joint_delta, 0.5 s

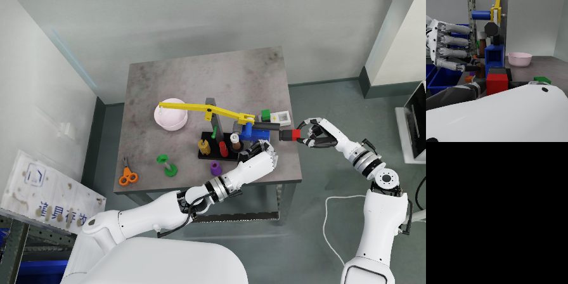R joints -43 -24 -4 -56 -3 -12 56, 561 -214 98, -1 100 9, 100 1 2, 24, tips -39 127 189, -45 170 207, -50 121 152, -70 125 143, -91 130 136. L joints -59 15 -72 -90 -117 4 -10, 524 -110 84, 88 -18 -44, -10 -97 21, 20, tips 22 100 201, 22 157 213, 33 118 159, 55 122 155, 77 127 151. Camera 123 -129 908, 44 18 -88, 9 -98 -15

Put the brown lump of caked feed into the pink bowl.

R414467592466632537490476t500500500i500500500 L512523509398522466415480
